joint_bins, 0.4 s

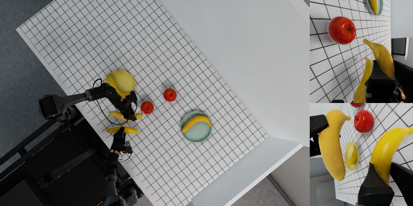R joints 77 93 -30 65 -37 42, 196 15 86, 69 48 -54, -28 -50 -82, 38. L joints -19 95 -65 -53 58 20, 298 37 165, 6 -75 -66, -19 -66 73, 32. Camera 403 -13 1368, 2 3 -100, 79 -62 0

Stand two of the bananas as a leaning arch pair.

143 141 136 136 97 145 60 128 142 162 84 114 180 44
